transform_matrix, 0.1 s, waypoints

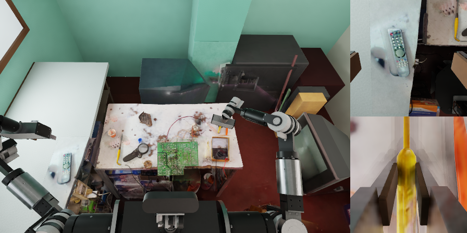R 652 -347 19, 32 -12 -94, -33 -94 1, 13. L 345 546 422, 28 0 -96, 1 -100 0, 74. Camera -83 3 1212, 56 -3 -83, -1 -100 2
right matrix: 0.889 -0.330 0.317 0.652 -0.308 -0.944 -0.117 -0.347 0.338 0.006 -0.941 0.019; gripper: 0.013
left matrix: 0.961 0.015 0.277 0.345 0.015 -1.000 0.002 0.546 0.277 0.002 -0.961 0.422; gripper: 0.074

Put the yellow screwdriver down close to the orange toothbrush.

right matrix: 0.889 -0.322 0.326 0.652 -0.304 -0.947 -0.106 -0.347 0.343 -0.005 -0.939 0.018; gripper: 0.033
